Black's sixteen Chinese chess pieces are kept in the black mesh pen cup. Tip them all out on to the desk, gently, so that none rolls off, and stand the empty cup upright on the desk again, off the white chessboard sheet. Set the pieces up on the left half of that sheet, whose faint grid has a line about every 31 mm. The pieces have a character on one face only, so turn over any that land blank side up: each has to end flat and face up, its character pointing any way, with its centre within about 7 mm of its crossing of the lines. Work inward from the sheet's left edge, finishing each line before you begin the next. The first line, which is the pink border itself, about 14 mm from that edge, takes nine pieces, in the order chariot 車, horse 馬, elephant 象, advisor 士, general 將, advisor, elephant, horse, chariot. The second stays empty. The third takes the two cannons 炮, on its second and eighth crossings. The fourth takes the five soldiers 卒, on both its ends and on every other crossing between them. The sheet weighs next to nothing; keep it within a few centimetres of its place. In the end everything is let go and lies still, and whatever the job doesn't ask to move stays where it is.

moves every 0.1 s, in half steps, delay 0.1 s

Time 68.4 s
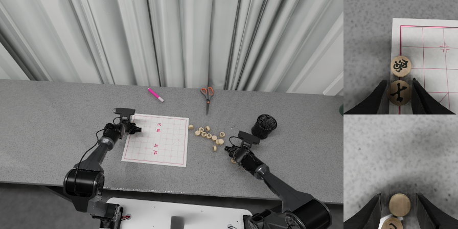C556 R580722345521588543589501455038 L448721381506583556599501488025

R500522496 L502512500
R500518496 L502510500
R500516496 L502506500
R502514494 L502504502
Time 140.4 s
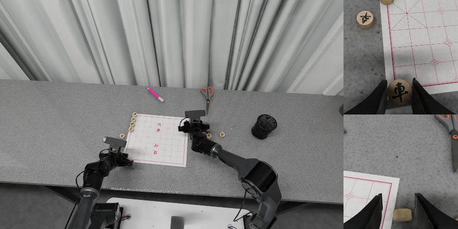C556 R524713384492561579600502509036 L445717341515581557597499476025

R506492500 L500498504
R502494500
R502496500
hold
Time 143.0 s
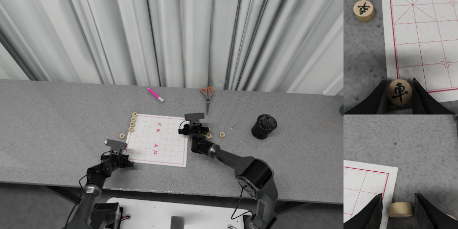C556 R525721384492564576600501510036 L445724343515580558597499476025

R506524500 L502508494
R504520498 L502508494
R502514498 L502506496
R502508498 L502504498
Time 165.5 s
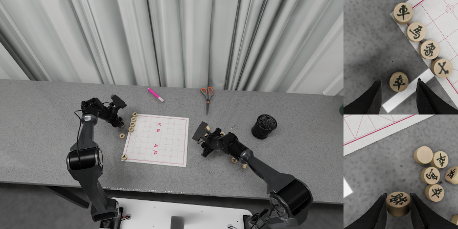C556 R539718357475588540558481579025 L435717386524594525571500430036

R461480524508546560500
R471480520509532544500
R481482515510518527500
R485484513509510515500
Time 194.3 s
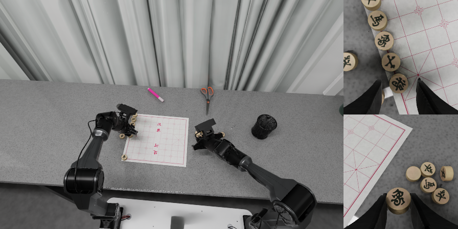C556 R533710360471576559589500545025 L449716372516594531590500456036

R498598500
R496606492496498498500
R495574490
R498538494
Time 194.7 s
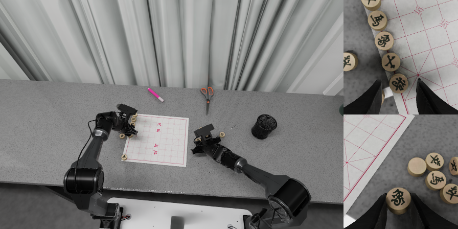C556 R533721360470574560590500545025 L449716372516594531590500456036

R502520498
R506520496
R506522496494502496500
R508522496494502496500
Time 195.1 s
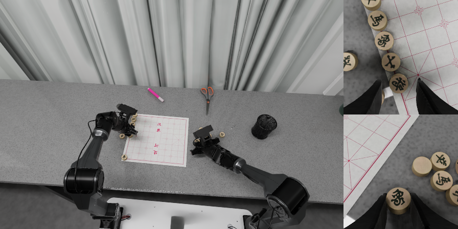C556 R532722360469574560589500546025 L449716372516594531590500456036

R508518496
R506512496
R502506498
hold
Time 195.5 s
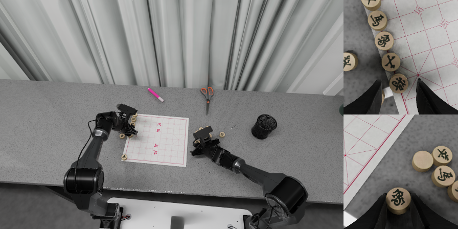C556 R532724359470575559589500546025 L449716372516594531590500456036

hold
hold
R502500500500500498514
R502500500500500498512
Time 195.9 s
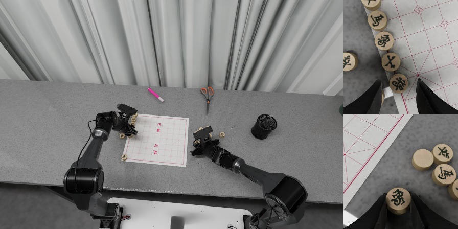C556 R532725359470576558589500545027 L449716372516594531590500456036

R500498500500500500507
hold
hold
hold
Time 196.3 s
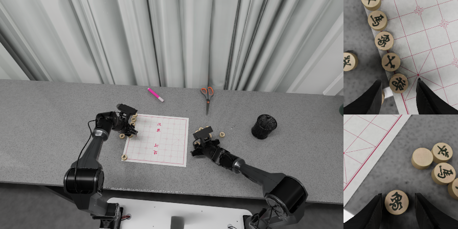C556 R533725359471576558589500545036 L449716372516594531590500456036

R500464502
R502428502
R500434500
R500454500
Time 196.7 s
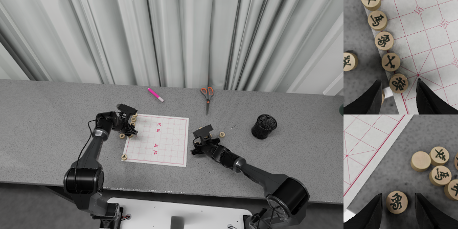C556 R532720359471577557589500545036 L449716372516594531590500456036

R502478502
R500486504
R500484506
R500484506506500504500
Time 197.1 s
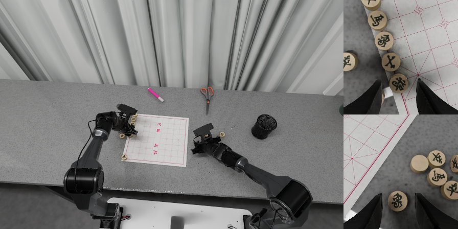C556 R533718358471577556589500545036 L449716372516594531590500456036

R498486506
R498490504
R498494504
R500496504
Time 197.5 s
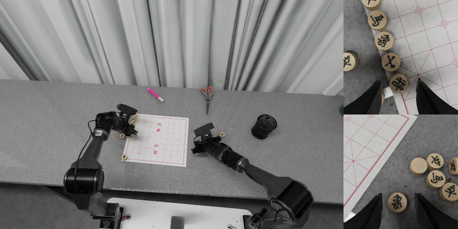C556 R532717358471576558589500546036 L449716372516594531590500456036

R500498502
hold
hold
hold
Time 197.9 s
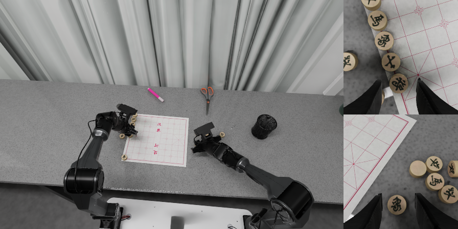C556 R532716359470575558589500546036 L449716372516594531590500456036

hold
R528496506502506502500 L527498508502506500500
R557488513504512506500 L551498517504512500500
R555490513504512506500 L551498517504512498500
R561490510506512508500 L557500521504514498500
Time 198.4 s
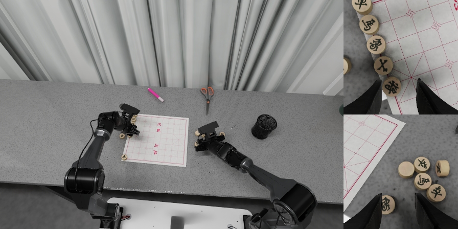C556 R538714361471573561591501542036 L452715373517594531588500453036

R569490508506514508500 L566500524504516498500
R557492507506512506500 L558500525504512498500
R558492504506514508500 L563500522506512498500
R566490506508516508500 L569498520506514498500
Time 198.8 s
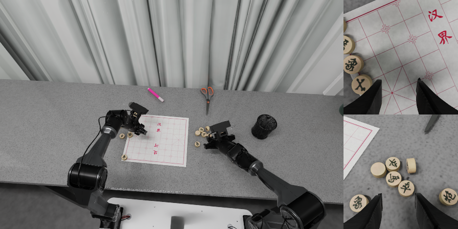C556 R548712362474570567594503534036 L462715374520594529584499446036

R556494505508512506500 L559498518506512498500
R558492502508514506500 L563498516506514498500
R566492500510516507500 L569498516508514498500
R554494501508514506500 L559498514508512498500
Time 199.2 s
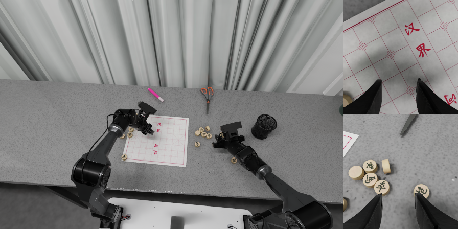C556 R559709363478565573596504526036 L471716375523593529579499439036

R558494498510514505500 L563496512508512498500
R566492498512518505500 L571496512506514498500
R556494499510514505500 L561496510506512498500
R558492494512516505500 L564496506506512496500
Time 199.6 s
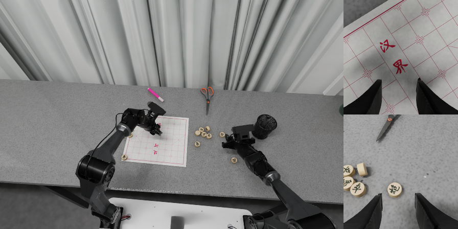C556 R570707362484560579598504517036 L481716375526593528574499433036

R566492492514518503500 L570494504508514496500
R556494495510516503500 L560494506508512496500
R560494490512518501500 L564492502508512496500
R567492486514522501500 L568492500508512496500
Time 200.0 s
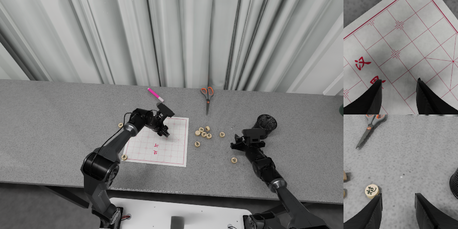C556 R580705360491554584600504508036 L491717374529592526569499428036

R559494488512520503500 L564492500508510496500
R563494484514522501500 L570492496508512494500
R569494480516524499500 L578492493508514494500
R551498487512518499500 L560490498508510494500
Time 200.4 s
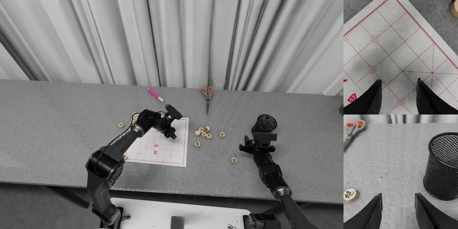C556 R591703356501547588600504497036 L500718372531592525564499423036

R551498485512520499500 L566488492508512494500
R561496478514524499500 L573488488508512494500
R549498483510518499500 L562488492508510494500
R553498479510520497500 L563488488508510494500
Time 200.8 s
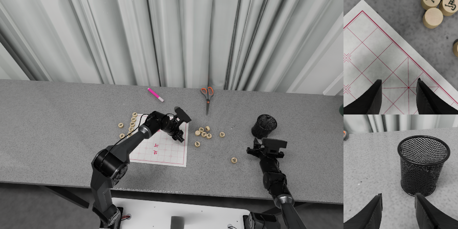C556 R600702352512541591599503486036 L510718369534591523558499419036

R562496472512524495500 L571488486509512491500
R549500479510520495500 L560486490509510491500
R547500477510520495500 L559484486508510492500
R547500475510520495500 L557484487508510494500
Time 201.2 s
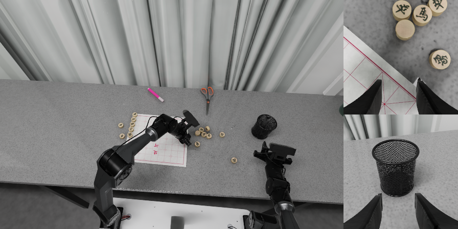C556 R608700347523535591597502475036 L519719365537591521553499415036

R550500473510522495500 L559482484508510492500
R535502484506516498500 L544484491508506494500
R529502488504512498500 L536484494508506494500
R529504488504512500500 L536482496508504492500
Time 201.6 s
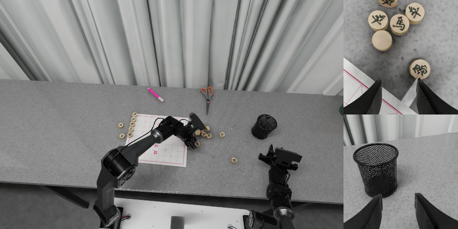C556 R614699342532530590594501467036 L525719362538590520548498412036

R527506488504512500500 L536480496508506492500
R523506491504510500500 L534480496508504492500
R522504493504510498500 L532480498508504492500
R520504493502510498500 L530480498508504492500
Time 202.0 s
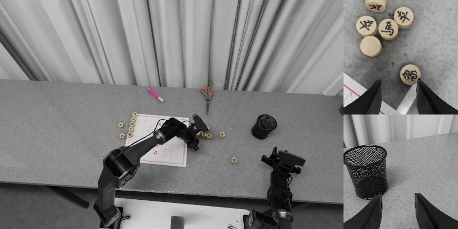C556 R617699339537527589592500462036 L529720360539590519546499411036

R520504493502510498500 L530480498508504492500
R522506493502510500500 L530480498508504492500
R520508495502508500500 L526478500508502492500
R514508499 L522478503508500492500
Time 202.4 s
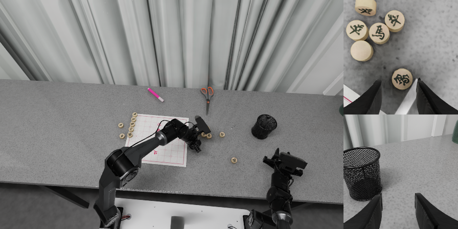C556 R619699337541525588591500458036 L531720358540590518544499410036

R510506503 L518478505506500494500
R508506506 L514478507508500494500
R508506506 L512480507508500494500
R506506506 L512480505506500494500
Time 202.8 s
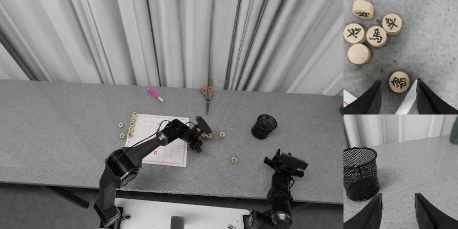C556 R620699337542524588590499457036 L532720358540590519544499410036

R506508506 L510482505506500494500
R504508504 L508484506504500496500
R502508504 L504488504
R502506502 L502490502
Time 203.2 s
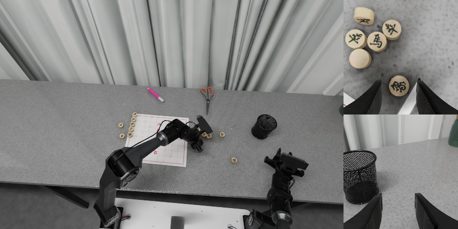C556 R620698337542523588590499457036 L533718359542588520544499410036

L500496500
hold
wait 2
L502514500
L502544502
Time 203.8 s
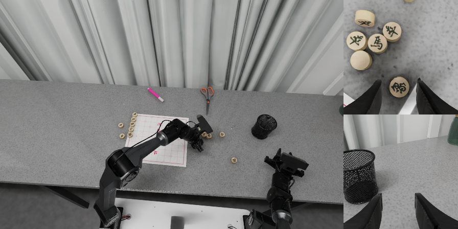C556 R621699337542524587590500456036 L533718359542588521544500410036

L502560500
L500552498
L500536496
L500522496
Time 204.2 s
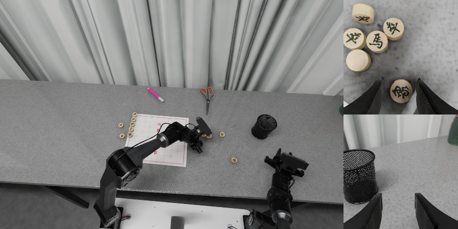C556 R621699337542524587590500456036 L534723360543587522545501411036

L500518496
L500520496
L500520496
L500516496
L498512498
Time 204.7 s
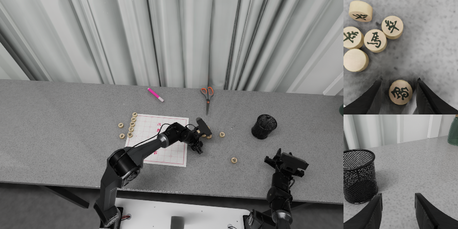C556 R621699337542524587590500456036 L534724359543588521544500410036

L500506498
hold
hold
hold
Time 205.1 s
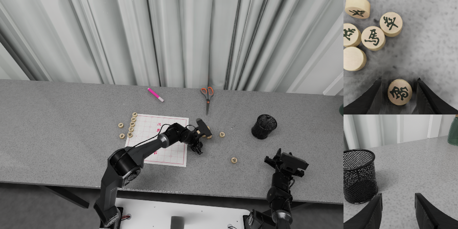C556 R621699337542524587590500456036 L534725359543588521544500410036

L500500500500500500482
L500500500500500500482
L500500500500500500492
L500500500500500500495
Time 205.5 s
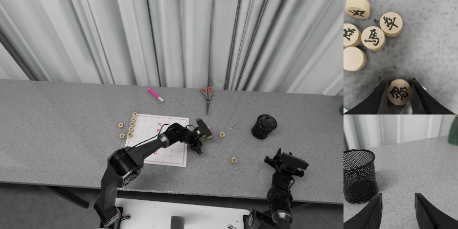C556 R621699337542524587590500456036 L534725359543588521544500410025

L500500500500500500495
L500500500500500500495
L498466498500500500505
L498432498
L498438498
L496454498
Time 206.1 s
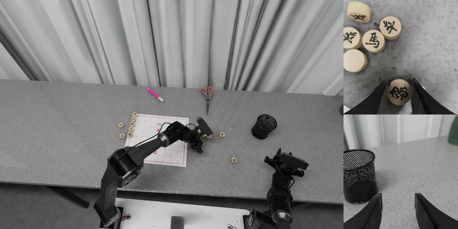C556 R621699337542524587590500456036 L534722359543588520544499410025

L494474498
L494484498
L496482500
L498484500
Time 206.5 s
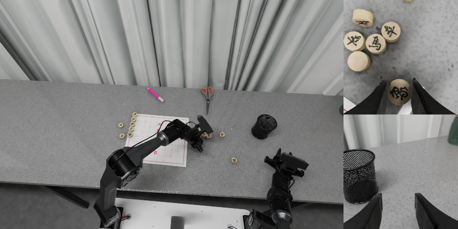C556 R621699337542524587590500456036 L534719359543588520544499410025

L498490500
L498496500
hold
hold
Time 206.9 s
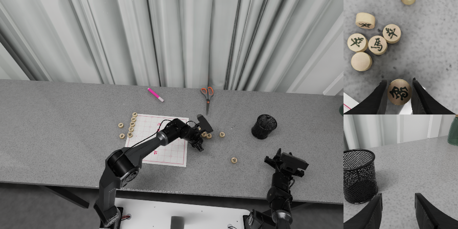C556 R621699337542524587590500456036 L534717359543588521544500410025

hold
R485478517498492494500 L483498509498494500500
R472458534493482488500 L465496518498488500500
R474454534493482490500 L463498518498488502500
R468454540489480489500 L451502521498486502500
R459456549485474487500 L445502523498484502500
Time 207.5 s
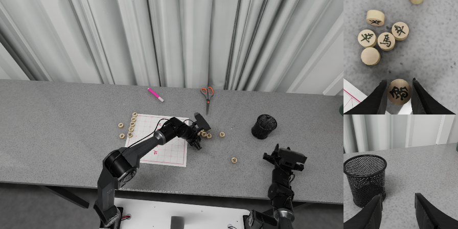C556 R617694341537524590593494464036 L530715361542588522548499412025

R462462542487478487500 L455504519498486502500
R457464543485476485500 L453502521500484500500
R449464545483472485500 L447504521500482500500
R456466539485476487500 L457504519500486500500
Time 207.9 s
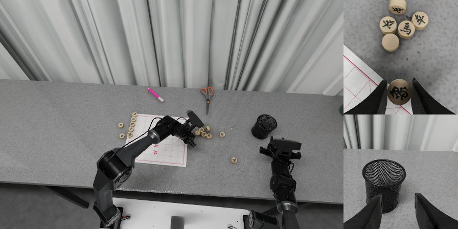C556 R611689349526531592596484478036 L523715363539589525554499416025

R452468537485474485500 L451502523500484500500
R446468541483470485500 L445502525500482500500
R437468544479466483500 L435504526500478500500
R431470544479464483500 L431506526502478500500
